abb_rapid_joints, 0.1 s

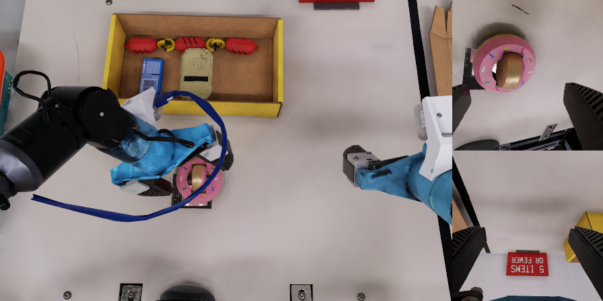R joints 4 60 -43 0 45 1, 273 -266 287, 54 4 -84, -7 100 0, 95. L joints -30 100 -67 -30 57 -31, 254 27 217, -8 -43 -90, 30 -87 39, 95. Camera 122 -29 834, 27 1 -96, 0 -100 -1
T_ROB_R: MoveAbsJ [3.6,60.5,-42.8,0.0,44.6,0.5], vmax, fine, tool0;
T_ROB_R: g_MoveTo 95.4;
T_ROB_L: MoveAbsJ [-30.2,99.6,-67.3,-29.6,57.4,-30.8], vmax, fine, tool0;
T_ROB_L: g_MoveTo 94.8;

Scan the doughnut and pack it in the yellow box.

T_ROB_R: MoveAbsJ [3.6,60.6,-43.1,0.0,44.4,0.7], vmax, fine, tool0;
T_ROB_R: g_MoveTo 96.0;
T_ROB_L: MoveAbsJ [-35.9,96.4,-67.3,-20.4,53.3,-22.6], vmax, fine, tool0;
T_ROB_L: g_MoveTo 96.0;
